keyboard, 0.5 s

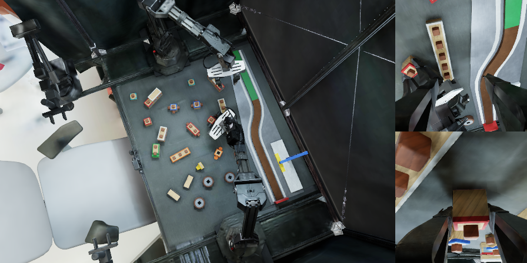R 72 1330 321, -39 86 33, -62 1 -78, 31. L 138 1170 440, 17 97 -18, 97 -14 18, 47. Camera 1349, 1 98 20, 100 -1 0

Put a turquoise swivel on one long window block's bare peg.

R> d8 r20 s9 z16 L> a67 f26 w15 i7 e31 l1
